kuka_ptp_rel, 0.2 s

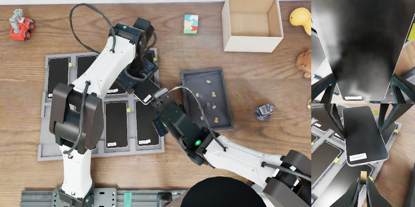R joints 50 85 33 14 12 11, 279 19 99, 67 45 -59, 55 -84 -1, 11. L joints -24 123 103 -74 5 -67, 364 80 93, -8 -7 -99, 71 -71 -1, 76. Camera 18 15 885, 33 1 -94, 0 -100 -2

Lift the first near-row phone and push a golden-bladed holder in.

R: PTP_REL {A1 0.01, A2 -0.02, A3 -0.09, A4 0.16, A5 0.06, A6 0.06}
R: GRIP(0.0)
L: GRIP(60.0)
